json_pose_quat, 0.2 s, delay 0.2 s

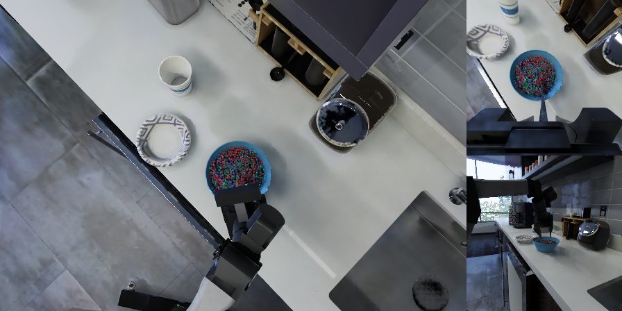R 411 -175 289, 56 5 -83, 33 -93 17, 48. Camera 386 -134 1178, 19 4 -98, 19 -98 0
{"arm": {"position": [0.411, -0.175, 0.289], "rotation": [0.032, 0.937, 0.188, 0.294], "gripper": 0.048}}

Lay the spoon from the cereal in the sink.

{"arm": {"position": [0.421, -0.176, 0.256], "rotation": [0.018, 0.950, 0.163, 0.264]}}
